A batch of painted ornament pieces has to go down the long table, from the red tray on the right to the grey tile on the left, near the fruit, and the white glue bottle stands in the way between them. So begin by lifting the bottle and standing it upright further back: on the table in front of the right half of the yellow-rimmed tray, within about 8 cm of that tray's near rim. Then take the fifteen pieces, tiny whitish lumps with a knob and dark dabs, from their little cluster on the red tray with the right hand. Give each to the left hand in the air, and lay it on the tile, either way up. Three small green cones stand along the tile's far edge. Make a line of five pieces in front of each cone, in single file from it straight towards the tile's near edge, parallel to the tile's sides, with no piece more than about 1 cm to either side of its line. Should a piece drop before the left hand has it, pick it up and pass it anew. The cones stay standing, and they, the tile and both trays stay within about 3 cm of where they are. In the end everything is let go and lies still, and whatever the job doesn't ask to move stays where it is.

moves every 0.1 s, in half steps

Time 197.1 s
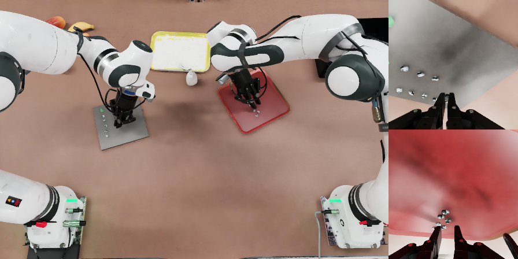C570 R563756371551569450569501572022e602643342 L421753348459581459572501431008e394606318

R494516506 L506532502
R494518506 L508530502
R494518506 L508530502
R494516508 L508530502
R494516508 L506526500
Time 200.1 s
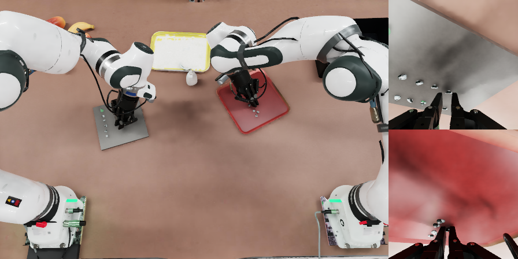C570 R562758373551571451569501573008e602644342 L422755349459581459572501431017e394607320

R466414492502496514492 L536420510492494482500
R446382490506492524492 L558406514484490466500
R418368484514486542492 L580406522474482446500
R402366473520480558492 L592412533466478432500
R396376463524474570492 L602424539462474422500
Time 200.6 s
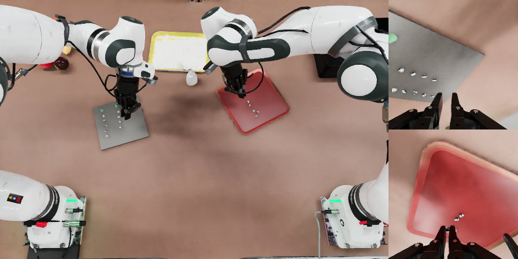C570 R547747378539584462561507579008e603634338 L432740352478583449574480436017e391603315

R402386455526470576492 L608432543459472416500
R408398453528468578492 L616438545457472414512
R412410453528468580492 L624444549457472412512
R412418455530468580492 L630448553455472410512
R412424459530470578492 L632450557455470410500
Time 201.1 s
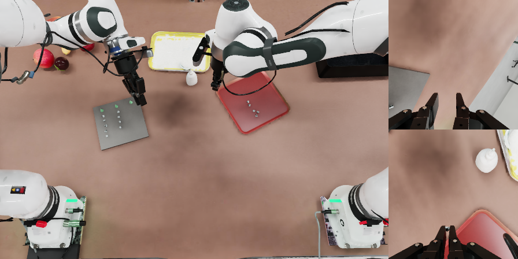C570 R516727377485598488530516594008e617612326 L453723358532563429558427462029e382608324

R408428465530470578492 L632448559455470408500
R404430469530470578492 L632446563455468408500
R406438473526472572492 L622448561459470414500
R408446475522474566492 L612450561460472420500
R420462478512480552492 L592460555470476436500
